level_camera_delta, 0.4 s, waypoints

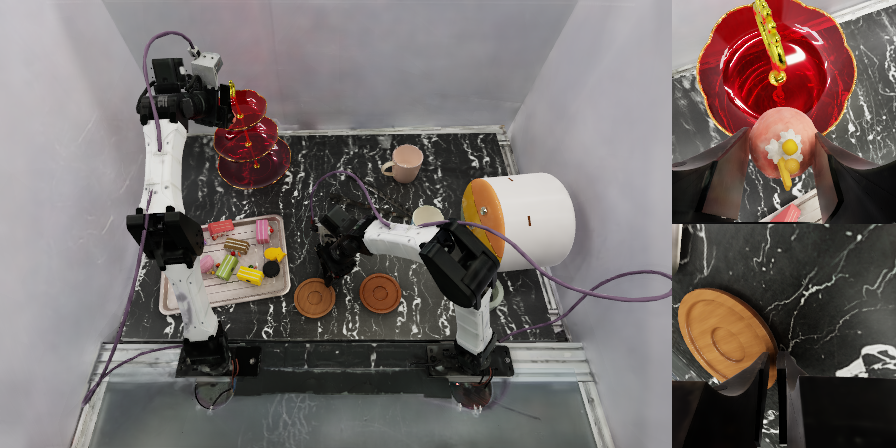R -42 933 374, -51 86 -4, 70 44 56, 6. L -300 663 716, 29 57 77, 94 -3 -33, 46. Camera 953, -2 86 51, 100 2 0

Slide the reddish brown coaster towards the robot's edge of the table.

R501501505504500499494 L497500521508506500455
